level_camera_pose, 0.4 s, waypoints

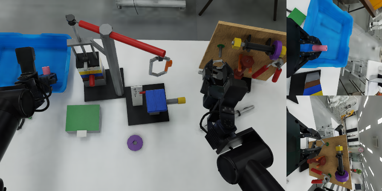R 236 807 387, 13 33 93, 98 11 -18, 40. L -355 959 412, -10 83 55, 99 0 16, 27. Camera 1012, 0 94 33, 100 0 0
R559702347513533593598511482040 L411740353490583555599500516027

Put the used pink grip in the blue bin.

R561703356512533594598511483027 L411740353490583555599500516042
